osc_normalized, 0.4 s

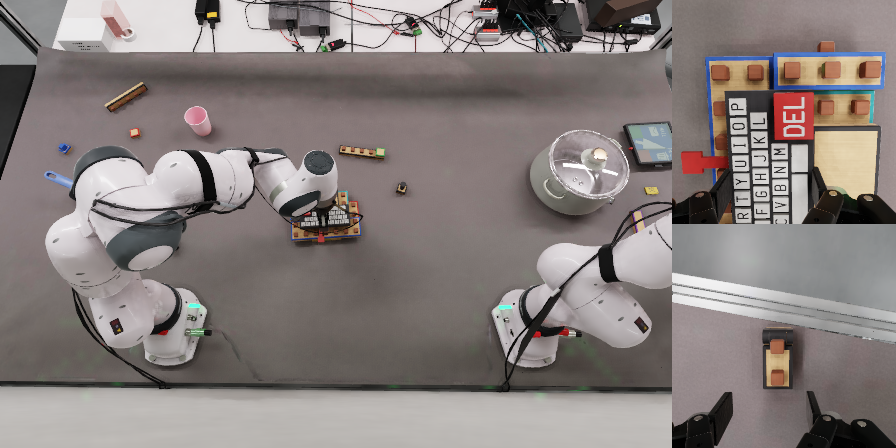R 159 -1141 76, 0 0 -100, -98 -19 0, 65. L 291 82 64, 1 1 -100, 100 8 1, 68. Camera -154 26 1214, 34 1 -94, 1 -100 -1

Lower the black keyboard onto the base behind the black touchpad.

[0.000, 0.001, -0.002, 0.000, 0.000, 0.000, -0.46, -0.002, -0.002, 0.002, 0.000, 0.000, 0.000, 0.39]
